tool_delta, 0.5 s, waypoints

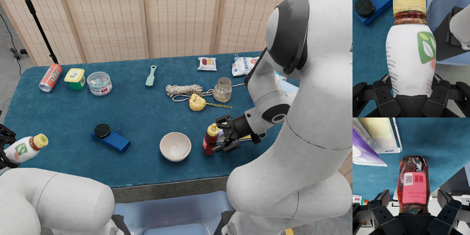R 139 802 519, -81 57 -9, 12 1 -99, 80. L -497 694 388, 41 91 0, 21 -10 -97, 56. Camera 871, 0 79 62, 100 0 0

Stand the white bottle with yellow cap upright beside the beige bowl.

R465501416497503496501 L621493537492544514460
